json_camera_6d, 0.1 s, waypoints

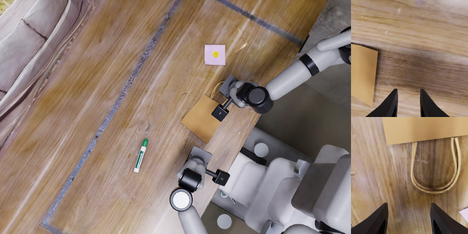R 203 -80 1315, 5 2 100, -79 -62 6, 40. L 74 141 1277, 10 -8 99, -45 89 12, 21. Camera 1375, 0 -11 -99
{"right": {"position": [0.203, -0.080, 1.315], "rotation": [-0.615, 0.788, 0.016, -0.786, -0.615, 0.056], "gripper": 0.040}, "left": {"position": [0.074, 0.141, 1.277], "rotation": [0.887, 0.458, -0.056, -0.450, 0.885, 0.119], "gripper": 0.021}}

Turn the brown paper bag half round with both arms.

{"right": {"position": [0.185, -0.075, 1.327], "rotation": [-0.636, 0.771, 0.037, -0.768, -0.637, 0.065], "gripper": 0.031}, "left": {"position": [0.064, 0.120, 1.287], "rotation": [0.898, 0.437, -0.054, -0.425, 0.891, 0.161], "gripper": 0.008}}
